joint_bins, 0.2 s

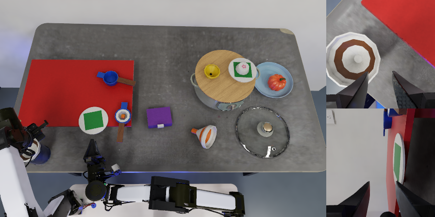R joints 86 142 90 60 75 83, 215 226 137, 98 18 0, 0 1 -100, 31. L joints 28 67 64 -66 -4 -14, 216 427 184, 26 23 -94, 67 -74 0, 29. Camera -1 -3 993, 38 -3 -92, -1 -100 3

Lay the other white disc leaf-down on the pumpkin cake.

128 129 128 128 128 128 92 128 128 128 128 128 128 82
